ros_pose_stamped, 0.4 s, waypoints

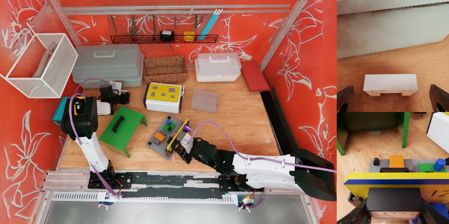R 148 -6 103, 49 76 -43, 84 -54 0, 46. L 493 314 32, 82 -15 -55, -15 -99 3, 75. Camera -117 12 845, 51 3 -86, 2 -100 -2
right_pose: {position: {x: 0.1477, y: -0.0060, z: 0.1028}, orientation: {x: -0.742, y: -0.407, z: -0.468, w: 0.254}}
right_gripper: {position: 0.0456}
left_pose: {position: {x: 0.4934, y: 0.3142, z: 0.0317}, orientation: {x: 0.879, y: -0.060, z: 0.470, w: 0.052}}
left_gripper: {position: 0.0753}

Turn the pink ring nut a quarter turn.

right_pose: {position: {x: 0.1480, y: -0.0055, z: 0.1029}, orientation: {x: -0.743, y: -0.411, z: -0.465, w: 0.252}}
right_gripper: {position: 0.0002}
left_pose: {position: {x: 0.4841, y: 0.3022, z: 0.1494}, orientation: {x: 0.873, y: -0.099, z: 0.476, w: 0.040}}
left_gripper: {position: 0.0762}
